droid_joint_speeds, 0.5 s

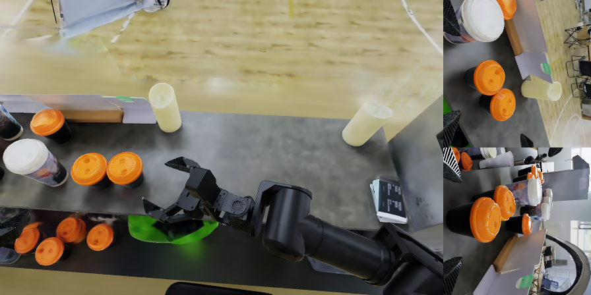R joints -44 -29 69 -121 -51 28 -8, 368 215 93, 32 91 -26, 94 -33 -1, 95. L joints 23 26 71 -152 -4 75 -95, 273 437 172, 75 -32 -57, -39 -92 0, 95. Camera 159 12 665, 48 6 -87, 12 -99 0

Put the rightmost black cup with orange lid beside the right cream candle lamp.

[-0.04, -0.02, 0.09, 0.02, -0.01, -0.08, -0.03, 0.00, 0.00, 0.00, 0.00, 0.00, 0.00, 0.00, 0.00, 0.00]
